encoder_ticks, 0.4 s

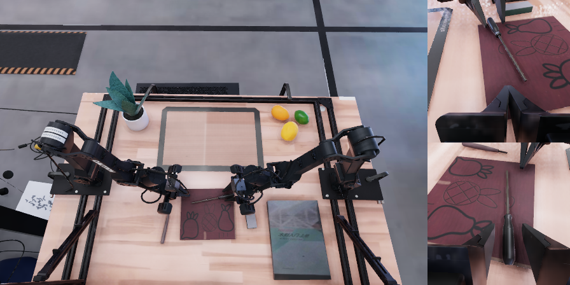R joints 7 106 39 27 -4 -4, -60 -38 31, -16 75 -64, 98 21 0, 31. L joints -9 96 20 39 1 0, -57 110 22, -13 -79 -60, -99 16 0, 0. Camera -311 10 1001, 43 0 -90, 2 -100 1
2122,3256,2494,2360,1999,2007,31,1949,3145,2277,2496,2054,2043,0

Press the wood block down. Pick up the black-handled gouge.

2123,3291,2496,2393,1998,2006,26,1953,3177,2268,2539,2059,2046,0
